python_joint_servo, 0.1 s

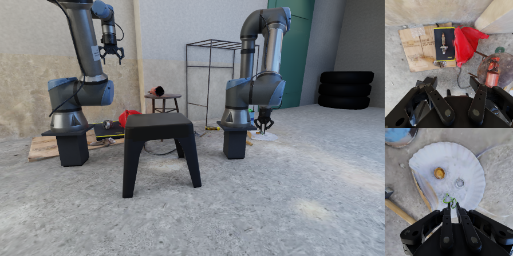R joints -118 -122 -140 -8 90 2, 274 -690 44, 0 1 -100, -50 -87 -1, 16. L joints -88 -71 -108 -91 90 -22, 361 280 482, 0 0 -100, 40 -92 0, 84. Camera -930 -75 416, 96 -10 -26, -11 -99 0
right.servo_j([-2.051, -2.132, -2.443, -0.139, 1.575, 0.027])
right.gripper.move(0.016)
left.servo_j([-1.530, -1.247, -1.879, -1.588, 1.570, -0.380])
left.gripper.move(0.084)

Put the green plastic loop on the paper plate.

right.servo_j([-2.056, -2.209, -2.433, -0.072, 1.575, 0.022])
right.gripper.move(0.000)
